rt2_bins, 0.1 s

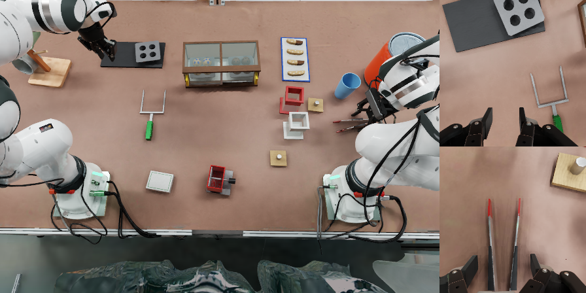R 267 -608 15, -8 40 -91, 98 19 0, 75. L 427 416 241, 0 0 -100, -25 -97 0, 41. Camera -234 -27 1034, 36 1 -93, 1 -100 -1

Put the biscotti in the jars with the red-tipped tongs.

0 128 128 128 128 128 128 39 128 128 128 128 128 128 140
